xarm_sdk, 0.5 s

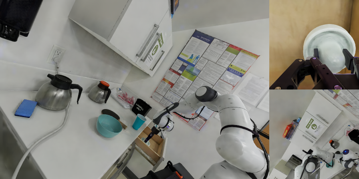R 498 -274 -79, 6 5 -100, -38 92 2, 49. Camera 54 670 431, 71 -69 -15, -53 -66 53
arm.set_servo_cartesian([498.1, -274.3, -78.7, 178.6, 4.2, -157.8])
arm.set_gripper_position(469)

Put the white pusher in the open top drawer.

arm.set_servo_cartesian([509.2, -284.2, -119.3, 180.1, 4.8, -158.1])
arm.set_gripper_position(86)
